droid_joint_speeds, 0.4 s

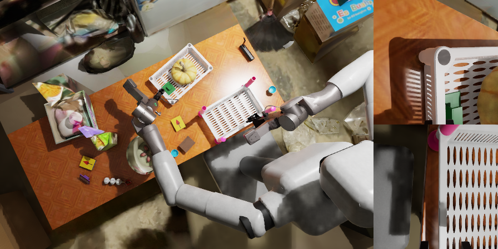R joints 71 34 -98 -129 60 68 -5, 240 11 122, 13 31 -94, 99 7 15, 35. L joints -44 40 43 -55 -104 54 16, 580 298 46, 43 -43 -80, 21 -81 55, 14. Camera 280 312 1258, 8 -4 -100, -46 -89 0

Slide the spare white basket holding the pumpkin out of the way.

[0.00, 0.00, 0.00, 0.00, 0.00, 0.00, 0.00, 0.51, 0.68, 0.39, -0.41, -0.80, -0.72, -0.76, 0.80, 1.00]
